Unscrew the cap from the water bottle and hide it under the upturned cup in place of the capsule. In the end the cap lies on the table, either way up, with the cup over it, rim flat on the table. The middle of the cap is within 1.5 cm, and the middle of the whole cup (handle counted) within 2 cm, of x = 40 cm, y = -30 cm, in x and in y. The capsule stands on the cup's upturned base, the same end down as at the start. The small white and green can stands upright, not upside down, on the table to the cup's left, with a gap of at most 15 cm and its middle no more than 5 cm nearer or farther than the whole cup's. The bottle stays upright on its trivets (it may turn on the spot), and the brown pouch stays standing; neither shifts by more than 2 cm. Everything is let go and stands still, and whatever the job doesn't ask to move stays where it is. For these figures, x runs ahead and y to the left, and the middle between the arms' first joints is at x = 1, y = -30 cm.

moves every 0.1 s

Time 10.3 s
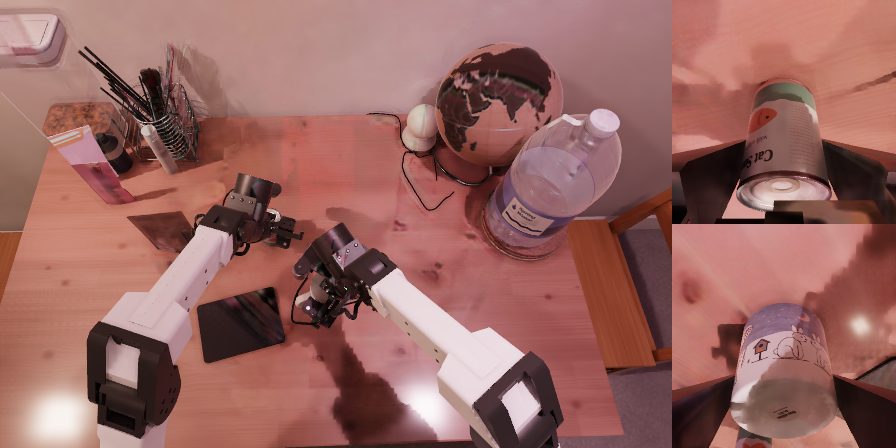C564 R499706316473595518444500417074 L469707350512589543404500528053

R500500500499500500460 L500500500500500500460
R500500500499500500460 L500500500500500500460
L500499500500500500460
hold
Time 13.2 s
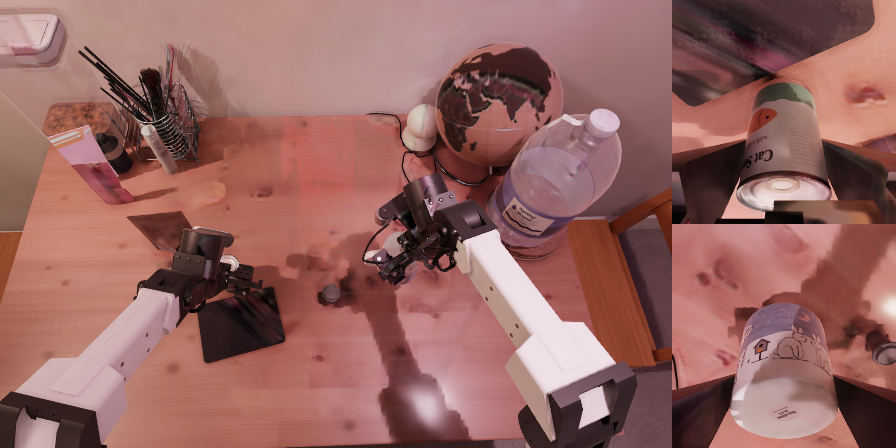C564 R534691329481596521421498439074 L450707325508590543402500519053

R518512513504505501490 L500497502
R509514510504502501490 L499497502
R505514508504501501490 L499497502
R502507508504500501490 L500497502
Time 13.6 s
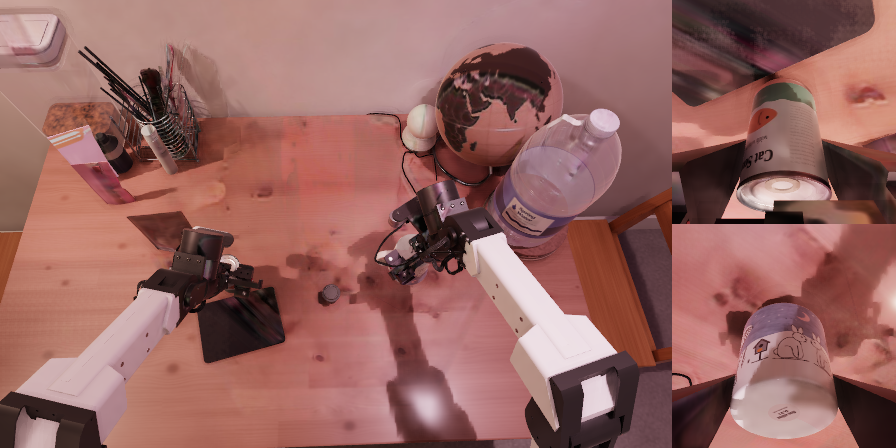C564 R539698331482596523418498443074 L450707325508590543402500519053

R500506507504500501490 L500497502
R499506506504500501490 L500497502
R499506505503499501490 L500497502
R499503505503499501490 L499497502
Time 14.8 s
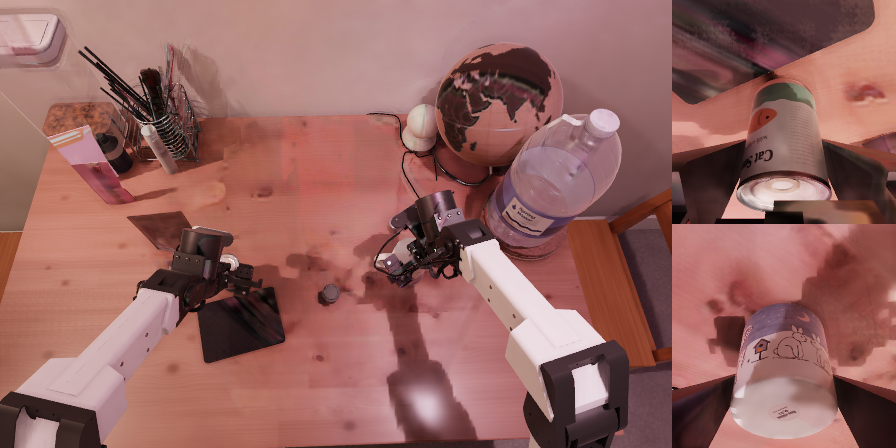C564 R540706332481595526418499443074 L450707325508589544402500519053

hold
hold
hold
hold
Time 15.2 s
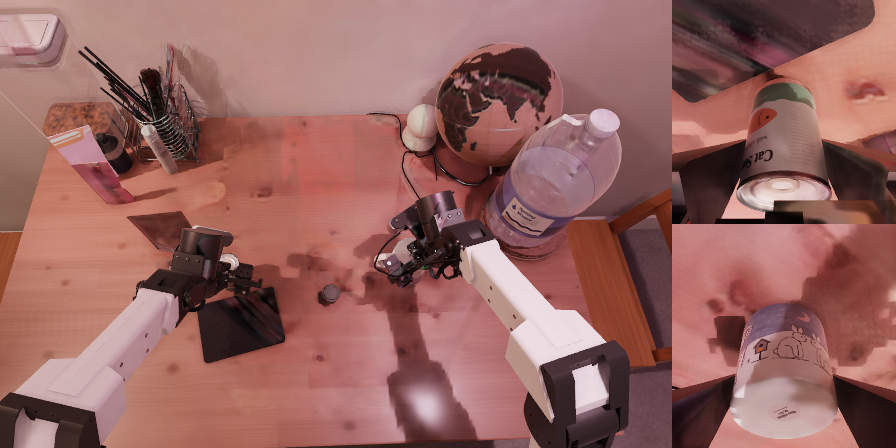C564 R540706332481595526418500443074 L450706325509589544402500519053

hold
R499499500500500500514 L500500500500500500535
R499499500500500500514 L500500500500500500535
R499500500500500500512 L500500499500500500529
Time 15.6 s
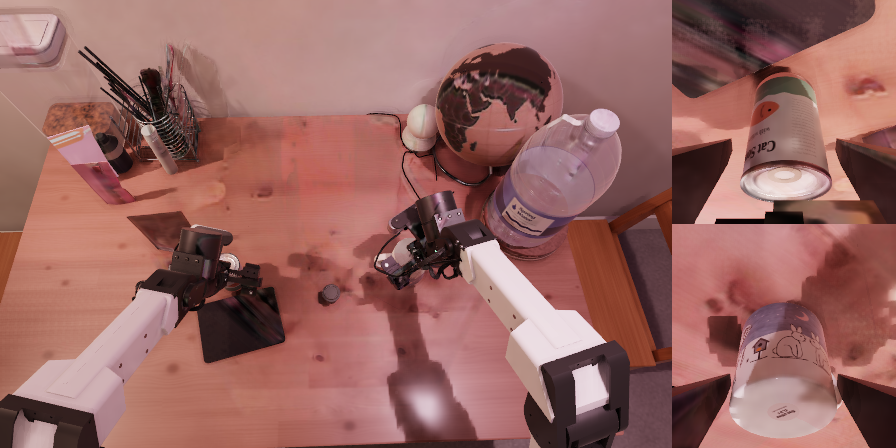C564 R539706332481595526418499442086 L450706326509589546402500519083

L500502498499500501509
L500502498
L499503498
L499503498
L499503498
L499503498
L499503498
R504484495 L498489491
R507469491 L496475484
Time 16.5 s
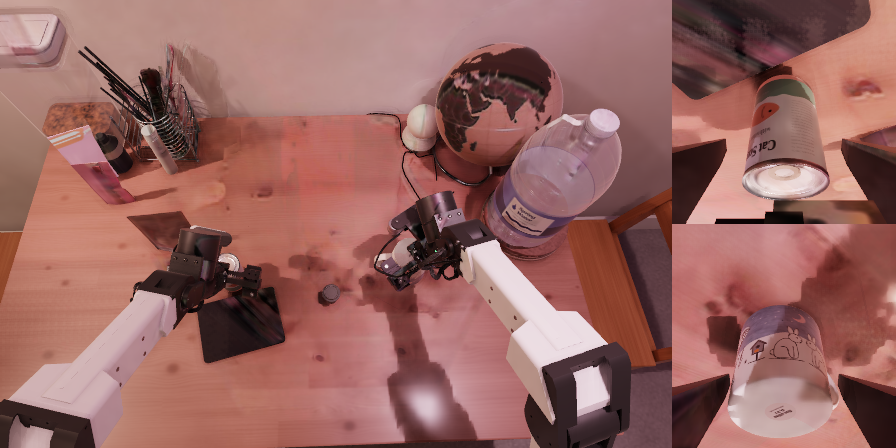C564 R540703331481595525418499442087 L450703324509589545402500519088

R511449491503504500500 L501461477499502500500
R514441492506507499500 L507458472499503500500
R513451495507510499500 L521475477499507500500
R511463500507512498500 L532494484499509500500
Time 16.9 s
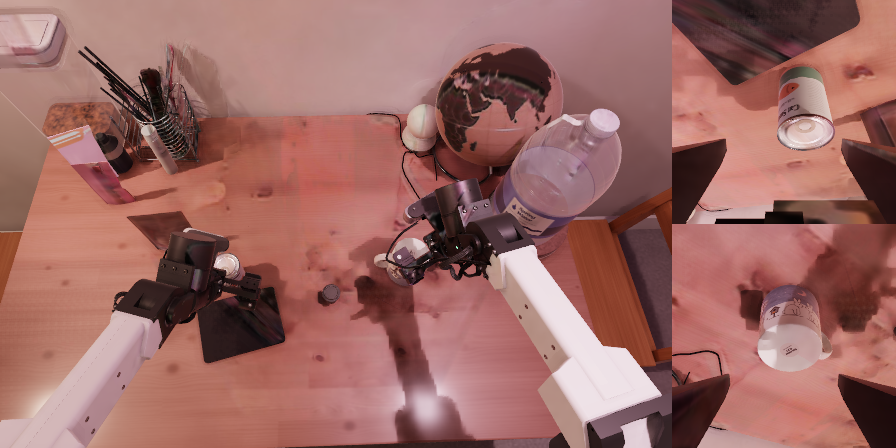C564 R543684329484593534414504449087 L455690316512588545403500526088

R509470503508513498500 L537505487499510500500
R506479502506509499500 L522504492500506500500
R506477503506509500500 L522503494501505500500
R507473504507511499500 L529503493501507500500
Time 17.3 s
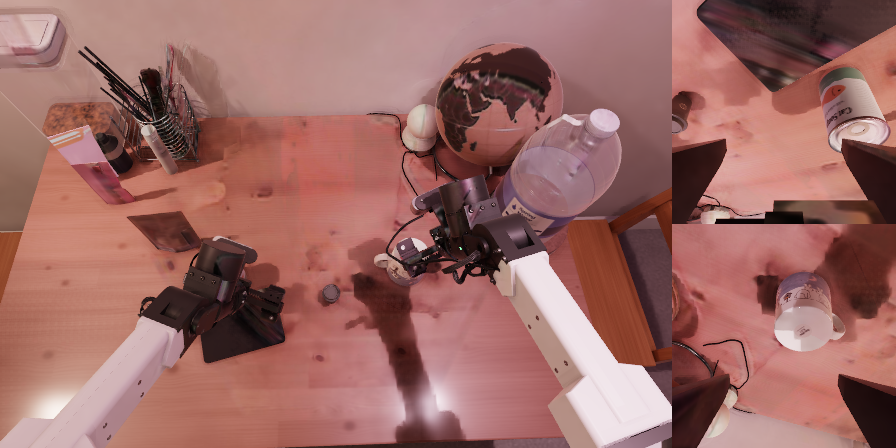C564 R545678330490591540410508458087 L464691313516588544406500534088

R508466504510512499500 L538504491501509499500
R506477502507509499500 L523503494500505499500
R506478503507509499500 L523503495501505499500
R507474503508511499500 L530503494501508500500
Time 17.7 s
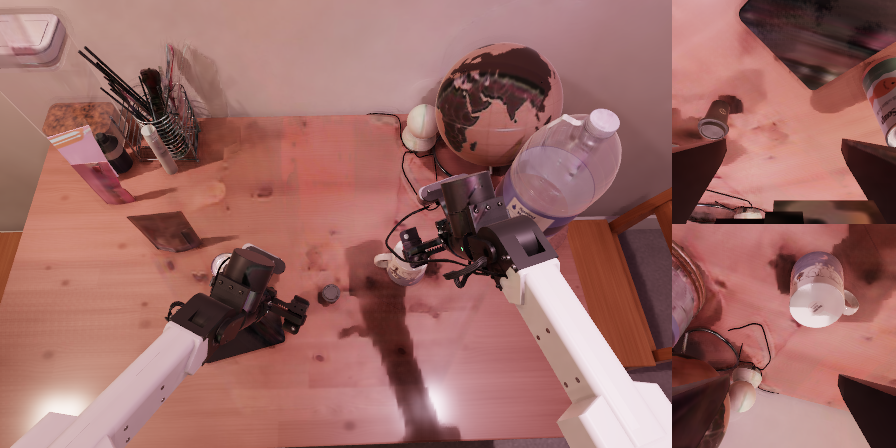C564 R547668331497587550405514471087 L477693310521588542411500545088

R509466504509513499500 L538504491501510500500
R507476503507509499500 L524501495501506500500
R508476502507510499500 L523501496501506500500
R509469502509513499500 L530502495501507499500
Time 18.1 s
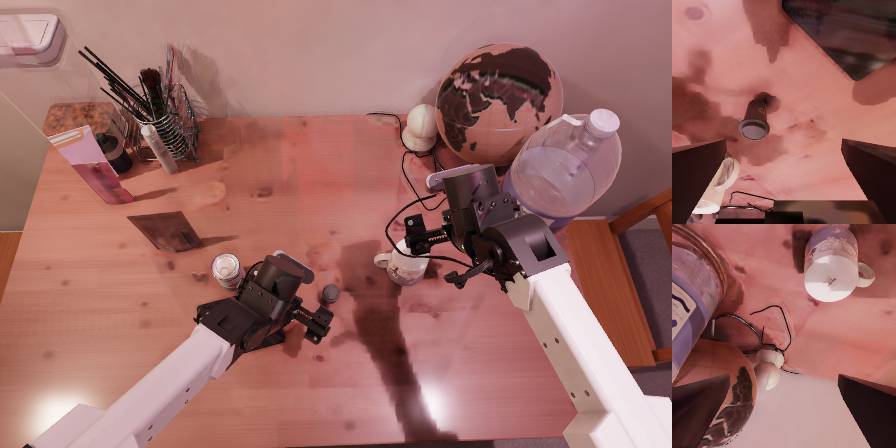C564 R549659333505582558403517484087 L488695307526588540416500554088

R510467503509513499500 L531503493501508499500
R512467503510514498500 L517501497501504500500
R515465504511516498500 L505499501
R511475504508513498500 L501499501
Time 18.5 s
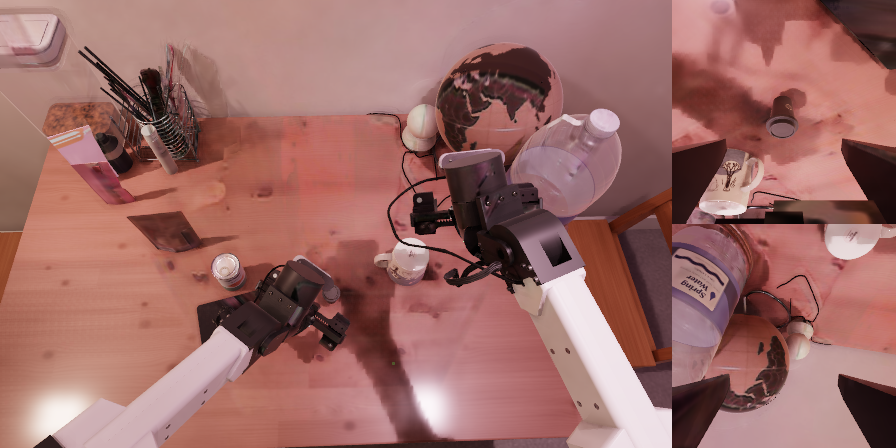C564 R553646334517573566402520502087 L493696306528588539419500558088

R515476504509514498500
R518473506511516498500
R523468508514519498500
R525470508514520498500
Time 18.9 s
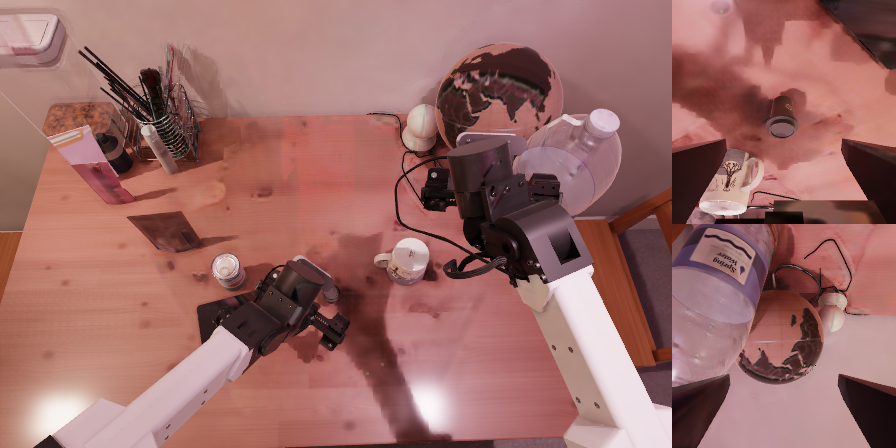C564 R559636337532563571405521524087 L493696306528588539419500558088

R528475509513520497500
R530477509513520497500
R532480510514520497500
R534481510515520498500
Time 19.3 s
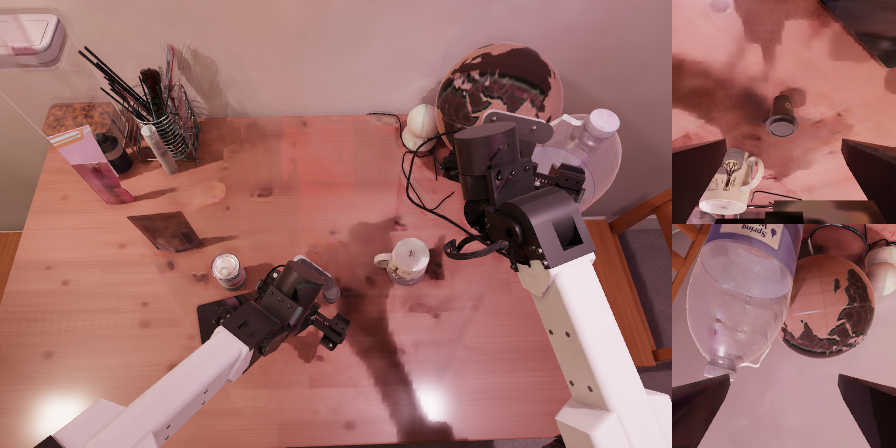C564 R569629342550550570414519548087 L494695306528588540418500558088

R535483512515520498500
R536485512515520498500
R535490511514518498500
R530492509512515498500
